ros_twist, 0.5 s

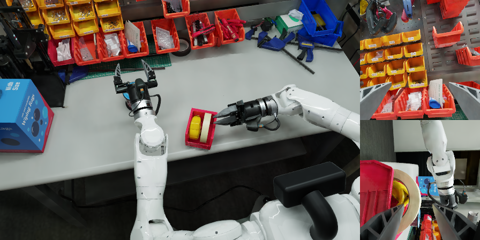R 458 37 119, 5 99 -14, 1 14 99, 41. L 686 297 241, 97 1 22, 4 -99 -15, 81. Camera -74 314 1072, 50 -13 -85, -26 -96 -1

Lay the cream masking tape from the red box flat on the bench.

right_twist: {linear: {x: 0.002, y: 0.037, z: -0.005}, angular: {x: 0.00, y: 0.00, z: -0.01}}
right_gripper: {position: 0.040}
left_twist: {linear: {x: 0.000, y: 0.000, z: 0.000}, angular: {x: 0.00, y: 0.00, z: 0.00}}
left_gripper: {position: 0.081}
